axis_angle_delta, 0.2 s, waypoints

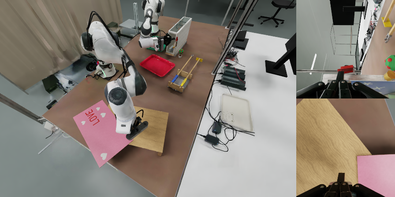R 628 -974 181, 2 4 -100, -38 -92 -4, 0. L 482 13 247, 73 69 0, 1 -1 -100, 0. Camera 846 -1158 864, -30 51 -81, 87 48 -2

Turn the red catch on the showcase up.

right position: -0.8 0.3 1.4; rotation: -0.43 0.72 -0.55 1.5
left position: 1.1 0.8 0.1; rotation: 0.27 0.51 -0.82 1.2
